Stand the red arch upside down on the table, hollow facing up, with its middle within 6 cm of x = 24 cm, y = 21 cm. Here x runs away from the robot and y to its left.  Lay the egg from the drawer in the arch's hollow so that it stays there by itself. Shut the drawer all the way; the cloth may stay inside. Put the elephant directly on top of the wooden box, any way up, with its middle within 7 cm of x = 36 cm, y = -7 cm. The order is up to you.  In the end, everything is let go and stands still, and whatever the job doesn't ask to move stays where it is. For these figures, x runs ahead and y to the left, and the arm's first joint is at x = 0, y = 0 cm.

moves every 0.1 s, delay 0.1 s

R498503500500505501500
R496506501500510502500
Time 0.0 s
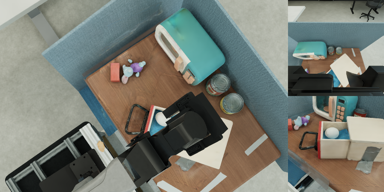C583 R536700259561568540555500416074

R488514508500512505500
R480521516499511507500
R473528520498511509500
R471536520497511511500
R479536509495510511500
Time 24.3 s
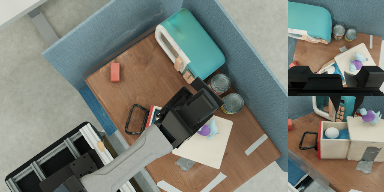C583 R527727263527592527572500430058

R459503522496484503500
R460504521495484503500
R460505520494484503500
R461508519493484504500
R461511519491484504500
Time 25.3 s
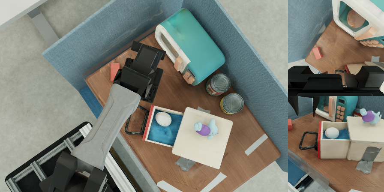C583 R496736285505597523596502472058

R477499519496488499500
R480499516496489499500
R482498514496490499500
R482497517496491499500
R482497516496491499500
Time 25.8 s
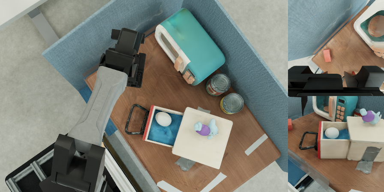C583 R487739292501598520599502486058

R485497511497493499500
R489496508497494499500
R491496507497495498500
R492495508498495498500
R491495507498496498500
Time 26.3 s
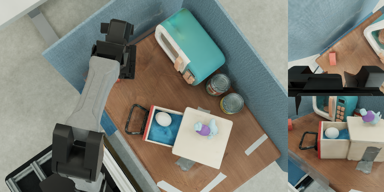C583 R482740297499598518600502495058

R492495506498496499500
R493495507498496499500
R494495506498497498500
R496495504498497498500
R497494502
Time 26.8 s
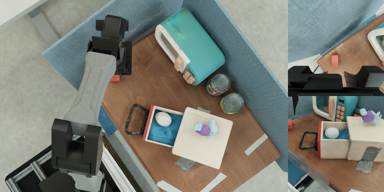C583 R480741299498599517600502498058

R498494501
R499494501
R499494501
R499495501
R500497500
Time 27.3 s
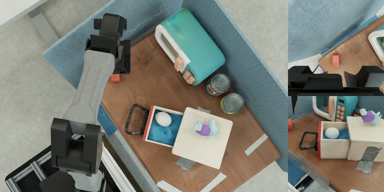C583 R479739300498599517600502500058

R501499498
R501500498
hold
hold
hold
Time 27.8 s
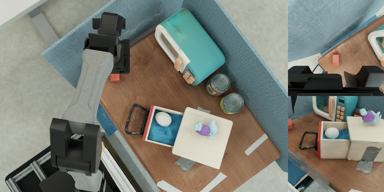C583 R479739299499599515600501500058

hold
R496502501499500504493
R492504500497499507493
R490510504493498512495
R490514506490498516500
R496519517494499514500
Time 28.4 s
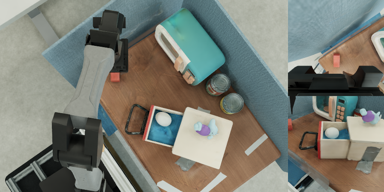C583 R478741300495599511600504501048

R503521522498501512500
R505514517501501508500
R503515511501501506500
R500518505501501505500
R498521502500501505500
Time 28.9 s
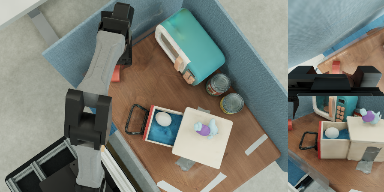C583 R479750305486599504599514501047

R498523500499501505500
R499518499500501504500
R499514499501501504500
R499510499502501503493
R500508501502501503493
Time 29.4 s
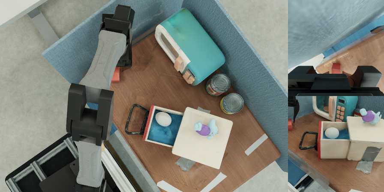C583 R479754305485599502599515501045

R500507501502501503487
R500506501502501503487
R500506501502502503487
R500506501502502502487
R500506501502501501493
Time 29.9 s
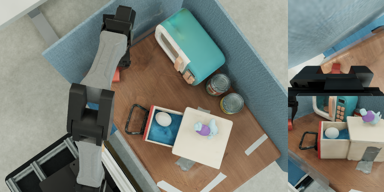C583 R479754305483599502599517500027

R500506501501501500487
R500506501501500500493
R500506501501500500493
R501503510507505499493
R502500519513509498490
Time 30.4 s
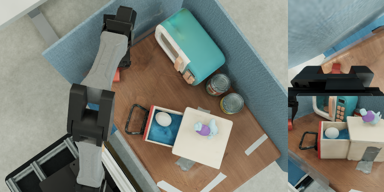C583 R479754305483598503598517500026

R503493521519513497490
R504486522524516496490
R504481520527518495490
R504477517528519494490
R503474515528520493490
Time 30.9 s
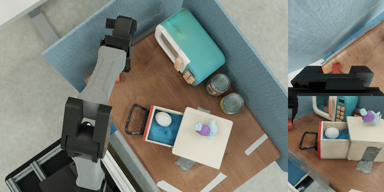C583 R479753305487597522598515491026

R504472513528520492490
R505471511528521491490
R507469511528521489490
R506469511528521489490
R505469510528521488490
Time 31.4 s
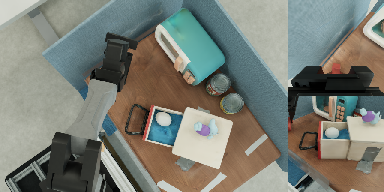C583 R479750301504587549596511473026

R506470508528521488490
R507470506527521488490
R507470506528521488490
R507469505528522488490
R507469504529522487490
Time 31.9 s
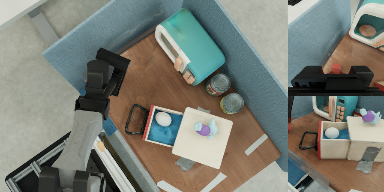C583 R479747298525572564591505459026

R507468504529522488490
R507467504530521488490
R506466503530521488490
R505465503531521488490
R504464502532521489490
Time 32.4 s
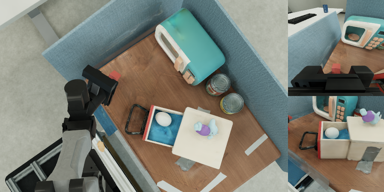C583 R477744295549546574583501445026

R504465501532522490490
R504469499531522491490
R503470496530521491490
R502469494530521492490
R499483494520514493490
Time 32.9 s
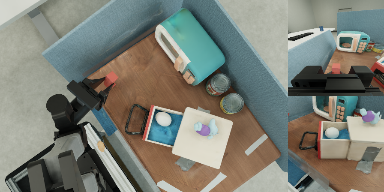C583 R476741294565519573574503433026

R496498494510508494490
R496507494503504496490
R497513494500503497490
R498515495498502497490
R499509497500502498540
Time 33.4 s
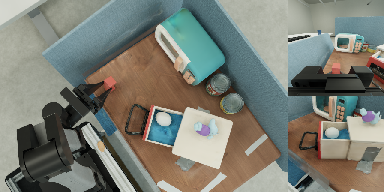C583 R475747291570510571571498430026

R499500499502502500540
R498497500502501500538
R498495501503501500517
R498495501
R498496501
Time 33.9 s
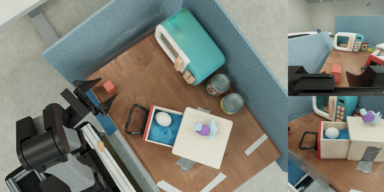C583 R475749290571510570571497429072

R498497500
R501511494493501498500
R503524488484500496500
R506536480476499494500
R507542475472499494500
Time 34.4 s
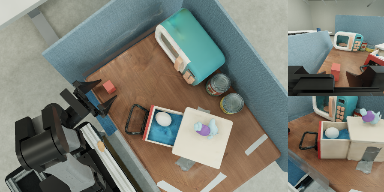C583 R475751289572512569570493429072

R507534472469499496500
R508529469464499498500
R504512475469497503500
R499495483477496510500
R496488488480496517500
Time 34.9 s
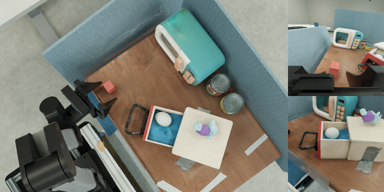C583 R475751287572522566569487429073

R492482496484499523500
R491493496480500524500
R491507488474499524500
R493515480471499524500
R493512478472499524500
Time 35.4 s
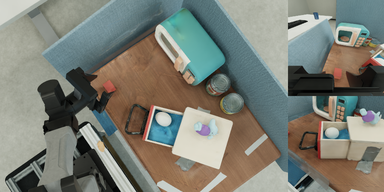C583 R473742290562550560572494431073

R491505481474499525500
R489500484476500526500
R488500485476500526500
R488503483475500526500
R487505480473500526500
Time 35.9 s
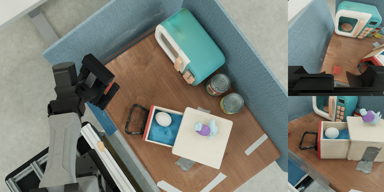C583 R473740290546577545572497431073

R487503479473500526500
R488499482474500526500
R489496483475500526500
R491494485475500525500
R491493486475500525500
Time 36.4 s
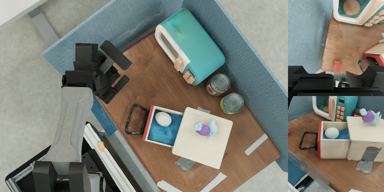C583 R473740289524595521571498429073

R492494488479500522500
R492494488483500518500
R493494488486500515500
R494494491488501513500
R495494493491501510500
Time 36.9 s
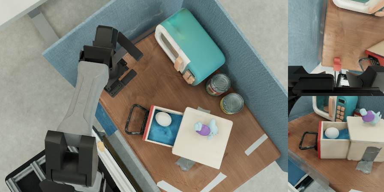C583 R473740290508600505570498429073

R496494492493501508500
R495494491495501506500
R496493493496501505500
R497494495497501505500
R497494495497501505500
